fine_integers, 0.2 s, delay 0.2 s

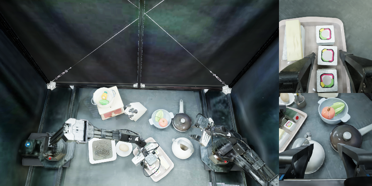R 98 -297 137, 25 66 -70, 91 -42 -7, 50. L -71 -78 28, -52 -43 -73, -64 77 1, 45. Camera -222 1 1247, 44 0 -90, 2 -100 2
9788,-29712,13669,-21541,-13395,-8402,4952,-7143,-7829,2828,8254,-22751,3135,4504

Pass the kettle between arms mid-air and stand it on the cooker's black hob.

6894,-30143,15022,-22707,-13565,-7766,4832,-6877,-7506,6958,7770,-23186,3236,4424
